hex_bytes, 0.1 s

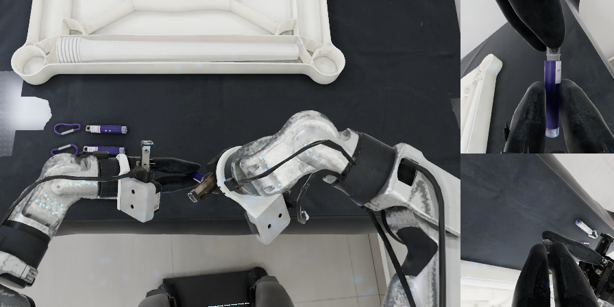R -11 582 119, -39 92 9, -69 -23 -68, 3. L -41 608 133, 92 37 12, -11 55 -83, 12. Camera 719, 3 96 26, 100 -3 0

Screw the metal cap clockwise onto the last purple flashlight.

8028067FF7DC806830FFF7E78127FC7F37D47DBFFF
